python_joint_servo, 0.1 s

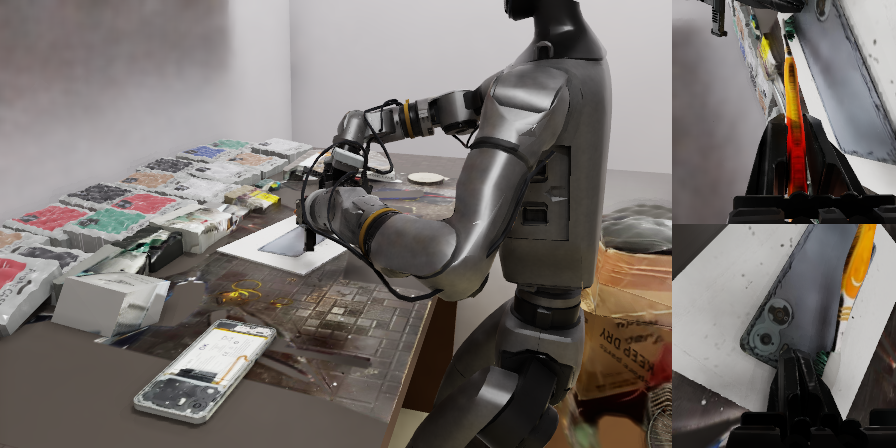R joints -61 -36 53 45 5 -29 64, 339 -56 17, 5 58 -81, 84 41 35, 0. L joints -16 46 -27 -16 55 -8 -21, 323 53 58, 72 -61 -33, -15 32 -93, 12. Camera -87 790 339, 41 -85 -33, -90 -43 1
right.servo_j([-1.067, -0.621, 0.930, 0.793, 0.085, -0.499, 1.125])
right.gripper.move(0.000)
left.servo_j([-0.279, 0.800, -0.477, -0.286, 0.961, -0.146, -0.367])
left.gripper.move(0.012)

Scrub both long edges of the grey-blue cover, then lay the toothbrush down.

right.servo_j([-1.055, -0.615, 0.944, 0.801, 0.077, -0.493, 1.133])
left.servo_j([-0.273, 0.852, -0.430, -0.327, 0.894, -0.161, -0.404])
left.gripper.move(0.000)
